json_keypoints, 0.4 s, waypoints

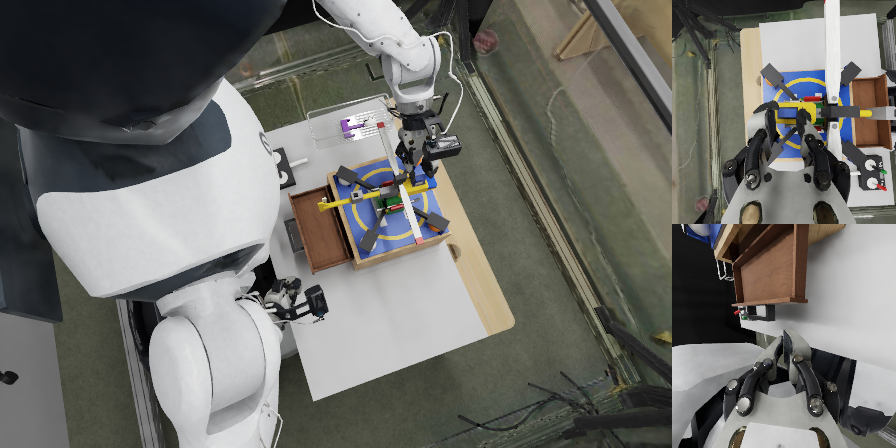R 77 -109 123, 48 61 -63, -1 -71 -70, 0. L 436 2 273, -4 -71 -71, -100 7 -1, 24. Camera 145 -257 1072, 8 25 -96, 95 -32 0
{"right": {"points": [19.3, -182.9, 198.5, 76.9, -102.1, 130.2, 76.6, -116.3, 116.1]}, "left": {"points": [440.4, 86.3, 358.2, 413.5, 3.1, 273.1, 457.7, 0.1, 273.6]}}

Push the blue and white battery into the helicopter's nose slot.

{"right": {"points": [19.4, -182.8, 198.4, 77.0, -102.1, 130.1, 76.7, -116.3, 116.0]}, "left": {"points": [440.8, 86.5, 357.8, 426.0, 2.1, 273.2, 445.9, 0.8, 273.4]}}
